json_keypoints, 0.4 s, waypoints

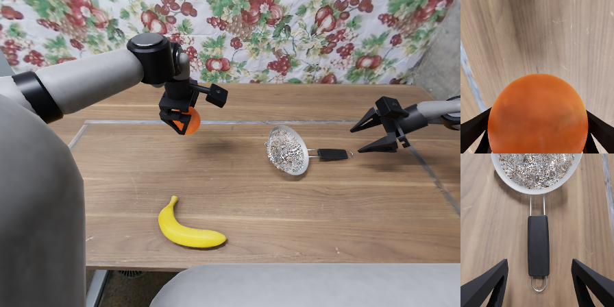R 500 -271 85, 14 71 -69, 96 7 27, 59. L 529 179 124, 11 2 -99, -99 13 -11, 69. Base. Camera 64 60 485, 69 1 -72, 0 -100 -1
{"right": {"points": [483.2, -356.1, 167.9, 462.2, -273.7, 74.4, 538.3, -268.4, 95.6]}, "left": {"points": [516.1, 177.1, 243.3, 485.4, 184.8, 119.2, 573.5, 173.5, 128.9]}, "base": [0.0, 0.0, 0.000]}

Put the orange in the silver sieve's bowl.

{"right": {"points": [483.2, -356.2, 168.1, 462.3, -273.9, 74.5, 538.1, -268.5, 95.5]}, "left": {"points": [482.3, 35.9, 303.3, 462.4, 58.3, 180.0, 536.9, 23.3, 189.4]}, "base": [-0.1, 0.0, 0.000]}
